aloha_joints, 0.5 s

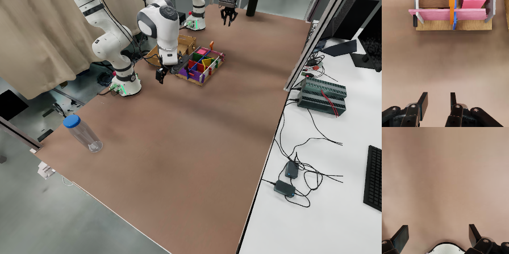R joints 0 -21 -5 -144 1 110 -1, 354 -550 253, -23 5 -97, -5 -100 -4, 89. L joints -29 -12 -3 -144 -9 135 70, 381 280 214, -1 -10 -99, -100 8 0, 38. Camera 852 -1152 858, -30 50 -81, 88 48 -2
[-0.504, -0.206, -0.044, -2.517, -0.155, 2.351, 1.216, 0.43, -0.004, -0.368, -0.090, -2.507, 0.009, 1.913, -0.025, 1.00]

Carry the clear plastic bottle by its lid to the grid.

[-0.505, -0.206, -0.044, -2.517, -0.155, 2.351, 1.216, 0.43, -0.193, -0.391, -0.364, -2.427, -0.121, 1.833, -0.421, 1.00]
